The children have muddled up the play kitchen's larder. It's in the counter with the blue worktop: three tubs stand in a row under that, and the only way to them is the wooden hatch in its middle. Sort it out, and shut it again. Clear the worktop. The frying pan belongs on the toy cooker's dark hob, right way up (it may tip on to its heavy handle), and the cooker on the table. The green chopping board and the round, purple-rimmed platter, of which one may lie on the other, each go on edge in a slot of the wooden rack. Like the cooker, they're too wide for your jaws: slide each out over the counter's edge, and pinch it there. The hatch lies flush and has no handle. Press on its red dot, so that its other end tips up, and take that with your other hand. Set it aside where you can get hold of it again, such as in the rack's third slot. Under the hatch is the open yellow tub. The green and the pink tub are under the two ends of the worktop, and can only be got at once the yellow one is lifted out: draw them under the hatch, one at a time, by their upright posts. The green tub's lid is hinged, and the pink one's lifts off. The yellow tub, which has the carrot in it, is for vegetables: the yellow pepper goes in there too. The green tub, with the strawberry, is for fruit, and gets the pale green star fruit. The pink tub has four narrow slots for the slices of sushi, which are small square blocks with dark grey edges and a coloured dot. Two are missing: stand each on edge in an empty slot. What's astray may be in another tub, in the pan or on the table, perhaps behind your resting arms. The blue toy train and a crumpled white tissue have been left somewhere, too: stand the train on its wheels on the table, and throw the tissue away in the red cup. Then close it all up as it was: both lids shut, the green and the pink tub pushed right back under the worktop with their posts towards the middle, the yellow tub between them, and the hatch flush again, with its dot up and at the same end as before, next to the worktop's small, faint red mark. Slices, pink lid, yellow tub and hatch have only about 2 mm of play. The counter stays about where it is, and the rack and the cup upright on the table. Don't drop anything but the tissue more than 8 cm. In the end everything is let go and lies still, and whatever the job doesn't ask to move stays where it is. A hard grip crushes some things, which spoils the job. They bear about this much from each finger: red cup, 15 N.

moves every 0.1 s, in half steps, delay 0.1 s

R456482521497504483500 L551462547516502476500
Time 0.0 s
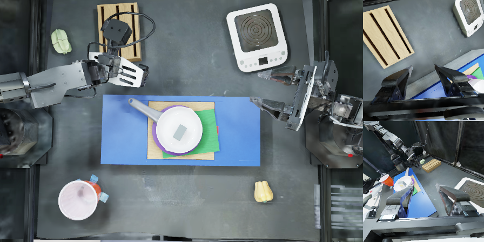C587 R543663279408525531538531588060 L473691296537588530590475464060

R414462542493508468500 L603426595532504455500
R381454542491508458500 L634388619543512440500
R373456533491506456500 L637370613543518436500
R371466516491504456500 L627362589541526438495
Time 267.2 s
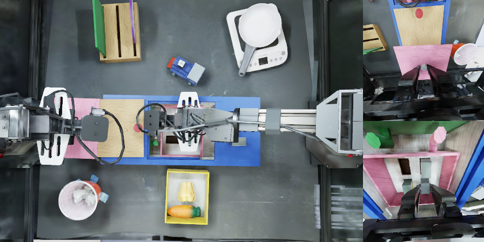C587 R510708260501600502502498600021 L440667255504600499497500400015

R506500503 L497520504500498510490
R504498501 L497520504500500510490
R506500503 L497520504500500510490
R504498503 L497520504500500510490
R500500500500500500490 L497520504500498510490
L500520502498498510490
L499520504500500510490
L497520504500500510490
L497520504500498510490
L499520504500498510490
L497520504500500510490
L497520504500500510490
L499520504500500510490
L499520504500498510490
L499520504500498510490
L499520504500500510490
L497520504500500510490
L497518504501500508490
L499520504500500510490
L497520504500498510490
L499520504500500510490
L497520504500498510490
L497520504500498510490
L499520504500500510490
L499520504500500510490
L497520504500500510490
L498520502498498510490
L499520504500500510490
L499520504500498510490
L499520504500498510490
L497520504500500510490
L499520504500500510490
L497520504500500510490
R500500500500500500514 L499520506500498510490
R502500500500500500511 L497520506500498510490
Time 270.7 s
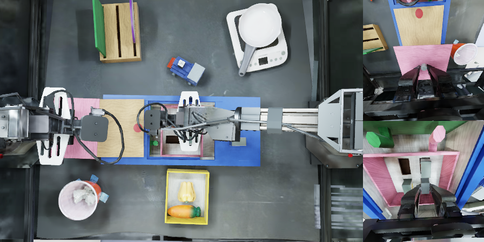C587 R510708260500600501502499600021 L440667255504600499497500400016

R502500500500500500509 L497520504500498510490
L497520504500498510490
L499520504500500510490
L499520504500500510490
R500462500 L497520504500500510490
R498424502 L499520504500498510490
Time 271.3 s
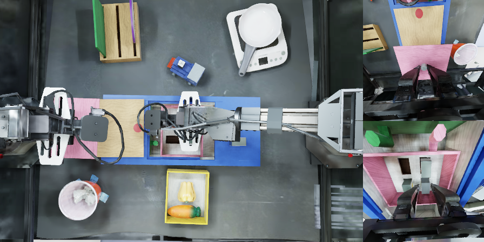C587 R511708260501600501502499600031 L440667255504600499497500400015

R502392498 L497520504500498510490
R505378495 L497520504500500510490
R525374486 L497520504500498510490
R542376479 L499520504500500510490
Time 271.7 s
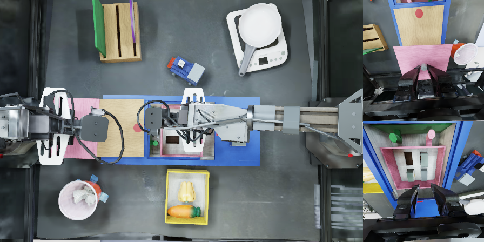C587 R513692259502600501502499600031 L440667255504600499497500400016

R562394468 L497520504500500510490
R578414459 L499520504500500510490
R582450459500502500508 L497520504500498510490
R571476466498502498508 L499520504500498510490
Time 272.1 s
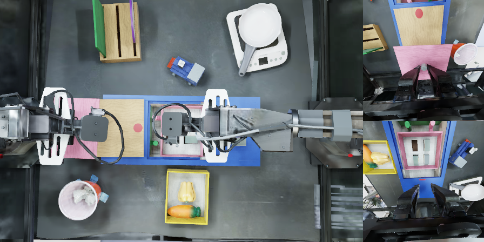C587 R525674254500600501502499600033 L440667255504600499497500400016

R558492471 L497520504500500510490
R546500478 L497520504500500510490
R536500482 L499520504500500510490
R527510486 L497520504500498510490
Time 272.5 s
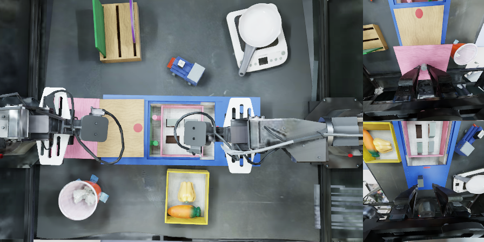C587 R535672250500600500502500600038 L440667255504600499497500400015

R516516489 L499520504500500510490
R512520492 L499520504500500510490
R509520493 L497520504500500510490
R508518491 L499520504500498510490
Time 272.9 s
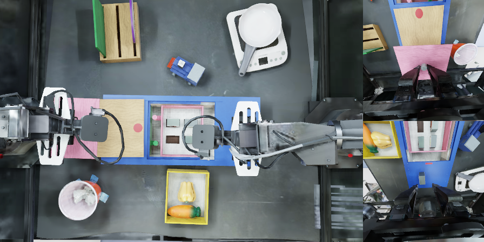C587 R538674248500600500502500600038 L440667255504600499497500400015

R508518491 L497520504500498510490
R508520491500502500500 L499520504500500510490
R505514495 L497520504500500510490
R501510494 L497520504500500510490
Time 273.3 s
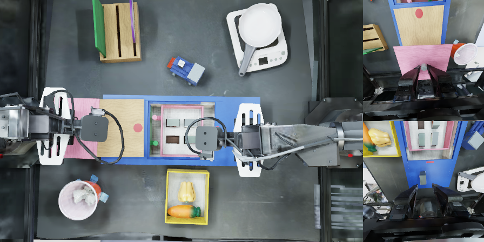C587 R540676248500600500503500600038 L440667255504600499497500400016

R501506496 L497520506500498510490
R499504496 L499520504500498510490
R498504498 L497520504500500510490
R498506498 L497520504500500510490
R498504498 L497520504500500510490
R498506498 L499520504500498510490
R498506498 L499520504500498510490
R498504498 L499520504500500510490
R501506496 L497520504500500510490
R498506498 L497520504500498510490
R498506498 L499520504500498510490
R498506498 L499520504500500510490
R498506498 L499520504500500510490
R498506498 L499520504500500510490
R498506498 L499520504500498510490
R498504498 L499520504500498510490
R498506498 L497520504500500510490
R498506498 L499520504500500510490
R498504498 L497520504500498510490
R500504498 L499520504500500510490
R500506498 L497520504500500510490
R500506498 L497520504500500510490
R500506498 L497520504500498510490
R500504498 L499520504500498510490
R500504498 L497520504500498510490
R500504500 L499520504500500510490
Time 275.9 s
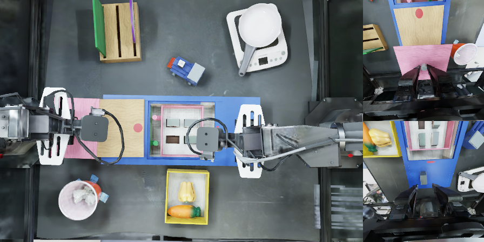C587 R540676247499600500503500600038 L440667255504600499497500400015

R500526498500496498500 L497520504500500510490
R501548494500492498500 L499520504500500510490
R501562494500492498500 L497520504500498510490
R501562496 L499520504500498510490
R500544498 L497520504500500510490
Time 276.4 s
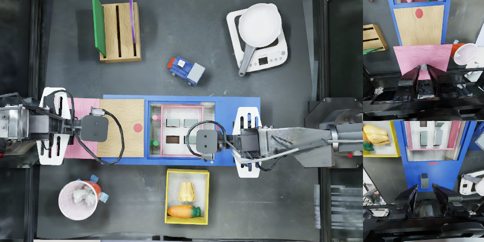C587 R540683247499600500501500600038 L440667255504600499497500400015

R500522500 L497520504500500510490
R502512500501498496462 L499520504500500510490
R500508500501498496462 L497520504500498510490
R502508500501498496476 L499520504500498510490
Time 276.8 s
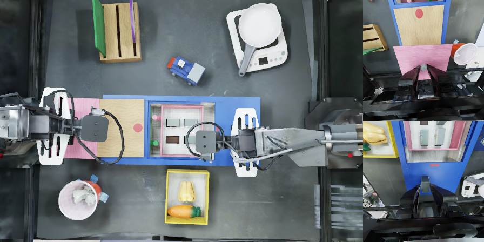C587 R540686246499600500501500600022 L440667255504600499497500400016

R502508500500498498480 L499518504500500510490
R500506500500498498480 L497520504500500510490
R502508500501498496480 L499520504500498510490
R498474502 L497520504500498510490
R496442501 L497520504500500510490
R464442500497498504490 L499520504500500510490
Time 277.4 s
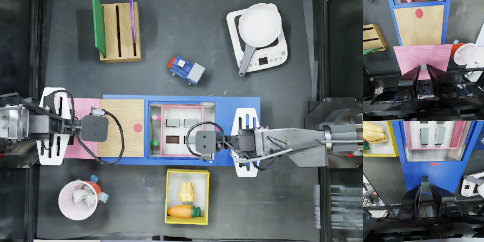C587 R540684247501600500501500600021 L440667255504600499497500400015

R433454501492500513490 L499520504500498510490
R437476501492500511490 L497520504500498510490
R430492508492502511490 L499520504500500510490
R420500506490500512490 L499520504500500510490
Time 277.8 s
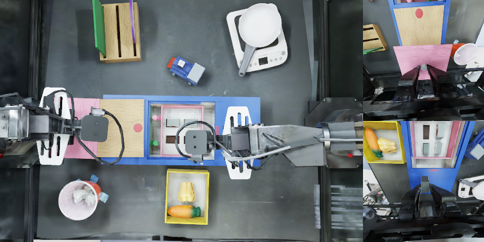C587 R532677246496600496499504600021 L440667255504600499497500400015

R410504507489500514490 L499520504500500510490
R432502508492502511490 L499520504500500510490
R430502508492502511490 L499520504500498510490
R420504506490502512490 L497520504500498510490
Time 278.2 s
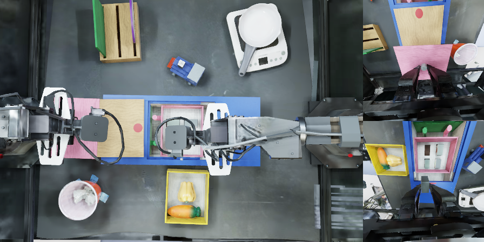C587 R520678246490599491499509600021 L440667255504600499497500400015

R409504509489500514490 L497520504500500510490
R434502509492500511490 L499520504500498510490
R438514508492502511490 L499520504500500510490
R434532507492502511490 L497520504500500510490
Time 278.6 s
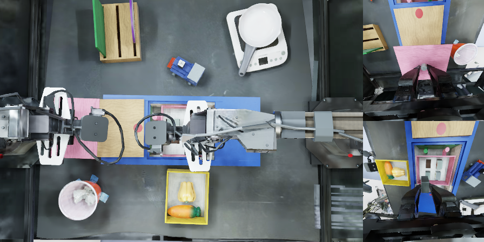C587 R508680246484598485498514599021 L440667255504600499497500400015

R448526507494502509490 L499520504500500510490
R464530508497500506490 L499520504500498510490
R474536508 L499520504500498510490
R476540508 L499520504500500510490
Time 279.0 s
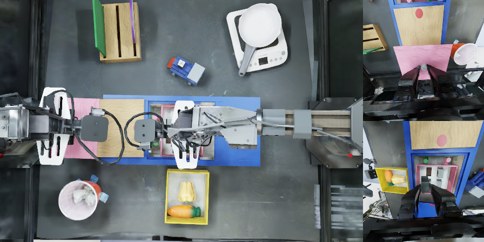C587 R501686246481597483498517598021 L440667255504600499497500400015

R483536507 L497520504500500510490
R488532508 L499520504500498510490
R493528507 L497520504500498510490
R495524507 L497520504500500510490
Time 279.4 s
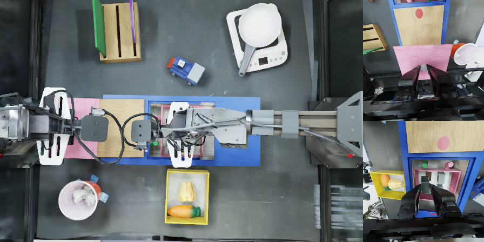C587 R499692246480596483498517598021 L440667255504600499497500400015

R497522508 L499520504500500510490
R497520508 L499518504500500510490
R497518508 L499520504500500510490
R497518508 L499520504500498510490
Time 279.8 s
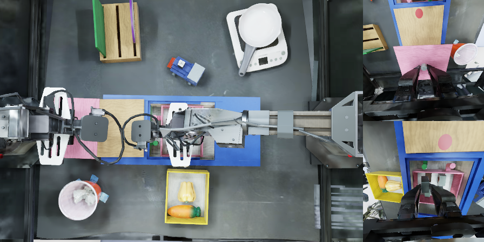C587 R498696246480596483498517598021 L440667255504600499497500400015

R497514508 L499520504500498510490
R497506506 L499520504500500510490
R499504506 L497520504500500510490
R499500506 L497520504500500510490
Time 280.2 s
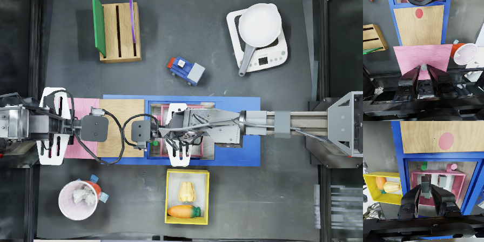C587 R498697246480596483498517598021 L440667255504600499497500400015

R499502508 L499518504501498508490
R499502506 L499520504500498510490
R499502508 L499518504500500510490
R499502508 L497520504500500510490
R499502508 L499520504500500510490
R499502508 L497520504500500510490
R499502508 L498520502498498510490
R499500508 L499520504500498510490
R499500508 L497520504500498510490
R499502508 L497520504500500510490
R499502508 L499520504500500510490
R499502508 L499520504500500510490
R501502506 L499520504500498510490
L499520504500498510490
L497520504500500510490
L499520504500500510490
L497520504500498510490
L497520504500498510490
L497520504500500510490
L497520504500500510490
L497520504500500510490
L497520504500500510490
R500504500 L497520504500500510490
R499508504 L497520504500498510490
R501512506 L497520504500498510490
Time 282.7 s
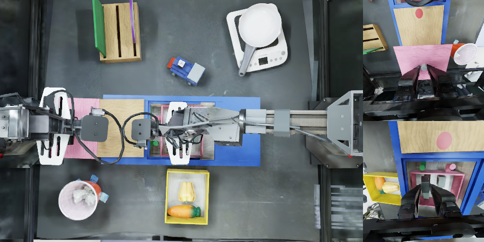C587 R498698247480596483498517598021 L440667255504600499497500400015

R501512506 L497520504500500510490
R499514504 L499520504500500510490
R500518502 L499520504500500510490
R500516500 L499520504500498510490
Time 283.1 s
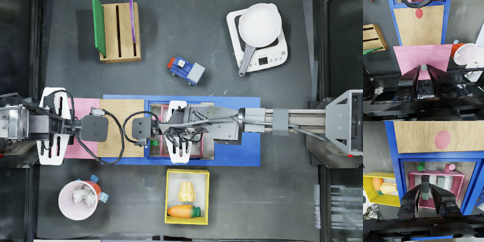C587 R498700248480596483498517598021 L440667255504600499497500400015

R500516500 L497520504500498510490
R500518500 L499520504500498510490
R502516500 L499520504500500510490
R502516500 L497520504500500510490
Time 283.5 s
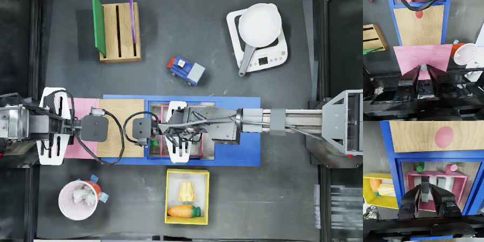C587 R498702248480596483498517598021 L440667255504600499497500400015

R500516500 L499520504500500510490
R500516498 L497520504500498510490
R500516500 L499520504500498510490
R500518500 L497520504500500510490
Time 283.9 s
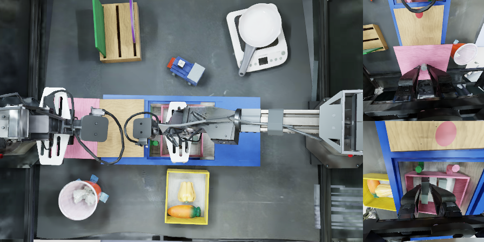C587 R498704248480596483498517598021 L440667255504600499497500400016

R500500500 L499520504500500510490
L499520504500500510490
R500500500 L497520504500498510490
R500498500 L497520504500498510490
R500496502 L497520504500500510490
R498494502 L499520504500500510490
R498494502 L497520504500500510490
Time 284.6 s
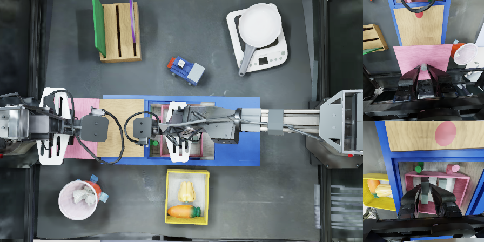C587 R498704248480596482498518598021 L440667255504600499497500400015

R496496501 L499520504500498510490
R494494499 L497520504500498510490
R496496501 L497520504500500510490
R496496499 L499520504500500510490
R494494501 L497520504500500510490
R497496504 L497520504500498510490
R501500506 L497520504500498510490
R505504509500502502490 L497520504500498510490
R507506509 L499518504500500510490
